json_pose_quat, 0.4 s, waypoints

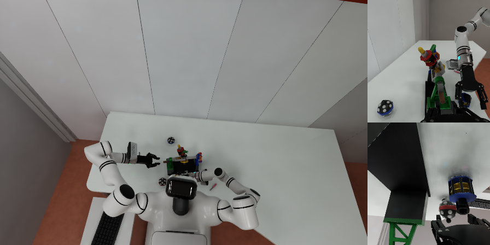R 218 79 68, -4 86 -51, -99 -10 -9, 62. L 305 167 153, 17 -86 -48, -98 -19 -2, 26. Camera -161 6 1423, 51 2 -86, 8 -100 3
{"right": {"position": [0.218, 0.079, 0.068], "rotation": [0.361, -0.659, 0.567, 0.339], "gripper": 0.062}, "left": {"position": [0.305, 0.167, 0.153], "rotation": [0.317, 0.660, -0.554, 0.398], "gripper": 0.026}}

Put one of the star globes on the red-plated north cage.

{"right": {"position": [0.218, 0.084, 0.064], "rotation": [0.362, -0.647, 0.574, 0.347]}, "left": {"position": [0.312, 0.123, 0.127], "rotation": [0.322, 0.667, -0.547, 0.390], "gripper": 0.027}}
